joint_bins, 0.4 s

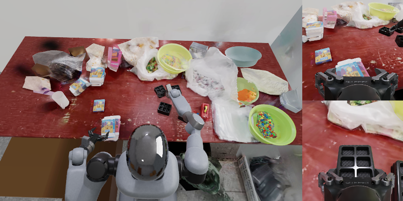R joints -9 80 -36 29 48 -28 -13, 783 -96 12, 59 31 -74, 47 -88 0, 93. L joints 128 -72 -75 -137 -28 30 30, 309 346 201, 81 -20 -56, -25 -97 -3, 102. Camera -142 -9 1359, 52 1 -85, 3 -100 1

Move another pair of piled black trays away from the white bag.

122 111 132 160 132 117 138 255 128 128 128 128 128 128 128 255
